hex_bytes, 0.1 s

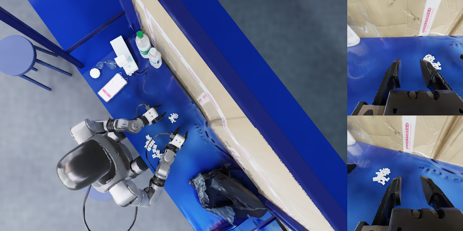R 49 965 -26, 46 43 77, 86 0 -51, 39. L -60 955 82, 73 43 52, 58 0 -82, 39. Camera 1003, 0 100 5, 100 0 0

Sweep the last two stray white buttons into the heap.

83C80E7CB8008008007FA8327F27CE80C80A7F77FA
